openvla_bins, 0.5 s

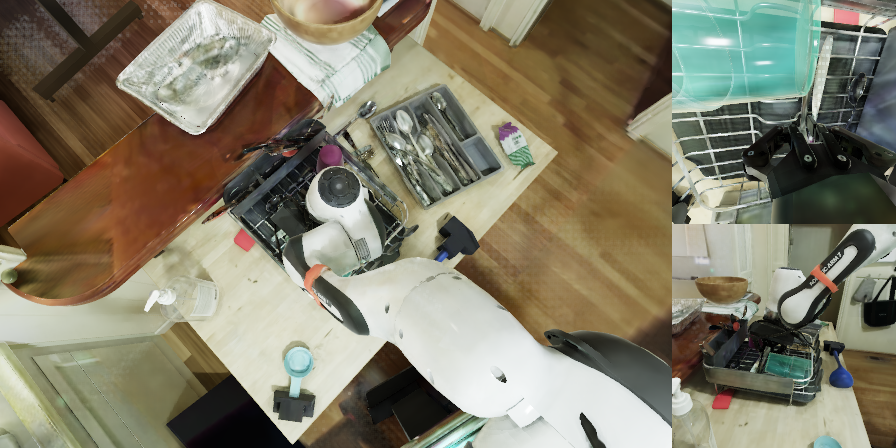R -48 -24 882, -15 10 98, -70 -72 -3, 22. Camera 915, 0 -26 -97

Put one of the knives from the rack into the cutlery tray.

128 128 128 128 128 128 68
